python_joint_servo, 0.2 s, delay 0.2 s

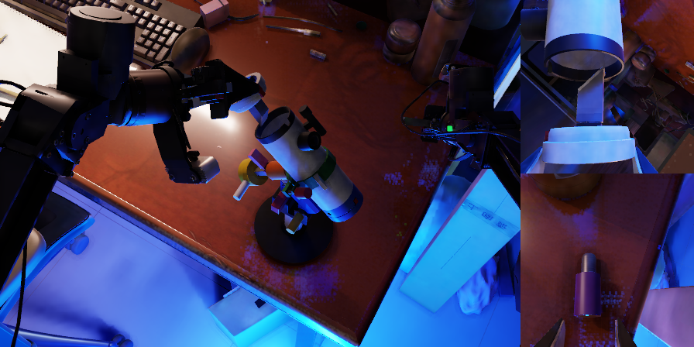R joints 3 124 96 -24 8 9, 559 -297 41, 58 -10 -81, -15 -99 1, 33. L joints -20 99 111 -47 33 153, 409 51 341, 44 -74 -50, 38 66 -65, 55. Camera 2 -4 879, 48 4 -88, 2 -100 -3
right.servo_j([0.055, 2.172, 1.677, -0.424, 0.133, 0.156])
right.gripper.move(0.033)
left.servo_j([-0.355, 1.720, 1.939, -0.823, 0.575, 2.678])
left.gripper.move(0.055)

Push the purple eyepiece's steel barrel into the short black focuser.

right.servo_j([0.044, 2.228, 1.725, -0.405, 0.097, 0.136])
right.gripper.move(0.034)
left.servo_j([-0.406, 1.655, 1.769, -0.659, 0.537, 2.638])
left.gripper.move(0.015)
